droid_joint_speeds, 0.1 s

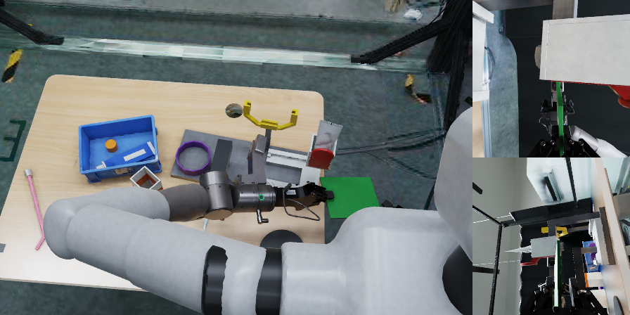R joints -5 28 -43 -59 105 22 59, 323 -70 96, 64 75 17, -7 27 -96, 22. L joints -37 57 90 -91 -122 21 -28, 324 61 137, 23 -93 -29, 6 -28 96, 5. Camera -147 225 1115, 49 4 -87, 8 -100 0

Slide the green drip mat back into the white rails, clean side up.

[-0.03, -0.02, 0.00, -0.08, 0.00, -0.05, -0.07, 0.69, 0.00, 0.00, 0.00, 0.00, 0.00, 0.00, 0.00, 1.00]
